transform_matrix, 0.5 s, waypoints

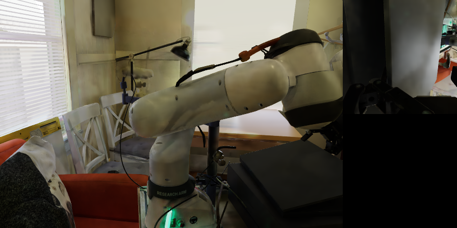R 491 86 171, -71 4 -70, -70 6 71, 88. Camera -92 -683 493, 14 96 -23, 99 -14 0
matrix: -0.069 -0.701 -0.710 0.491 -0.997 0.060 0.038 0.086 0.016 0.711 -0.703 0.171; gripper: 0.088

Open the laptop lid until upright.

matrix: -0.072 -0.705 -0.706 0.422 -0.997 0.064 0.038 0.096 0.019 0.707 -0.707 0.296
